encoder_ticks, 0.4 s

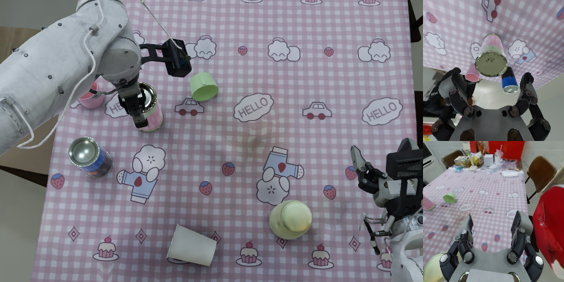R joints -109 -16 78 -122 -25 26 -11, 437 -310 200, 95 16 -26, 17 -99 0, 88. L joints -5 -75 20 -51 2 -36 -66, 538 157 145, 0 0 -100, -95 -33 0, 115. Camera 225 -11 924, 28 1 -96, 4 -100 0
804,1864,2932,663,1759,2339,1923,88,1989,1199,2272,1473,2075,1639,1295,115

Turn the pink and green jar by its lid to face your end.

804,1864,2932,663,1759,2339,1923,89,1993,1182,2269,1499,2067,1641,1288,116
